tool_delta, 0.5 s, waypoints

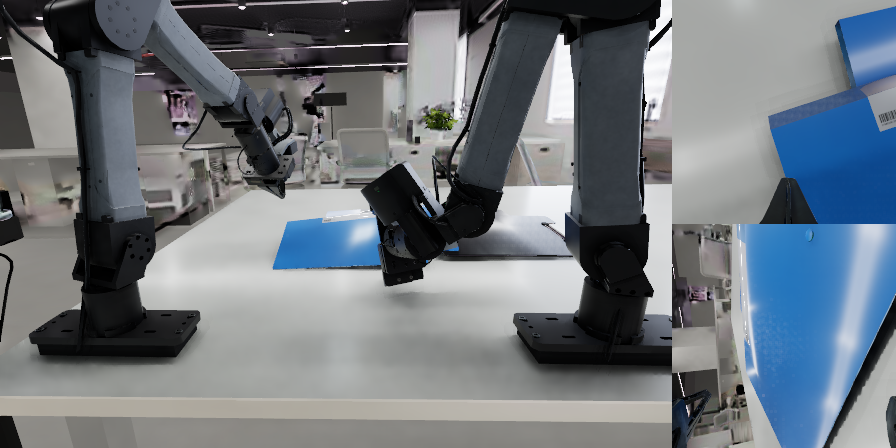R 86 212 627, -13 32 94, 16 94 -30, 98. L -131 163 836, 20 78 59, 95 0 -33, 0. Camera 284, -1 28 96, 100 2 0

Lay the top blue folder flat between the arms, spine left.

R500497500502501501500 L500507502498500503500
